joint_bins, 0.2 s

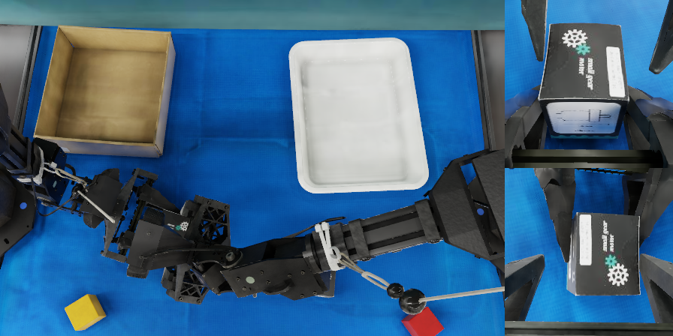R joints 14 36 -7 -40 42 51, -52 112 56, 32 52 -79, 94 -26 21, 70. L joints 7 28 70 22 -77 3, -35 126 23, -25 -90 -35, -96 27 0, 47. Camera -164 -16 801, 30 2 -95, 3 -100 -1

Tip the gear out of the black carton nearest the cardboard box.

129 127 125 131 132 125 254 128 128 128 129 128 128 156
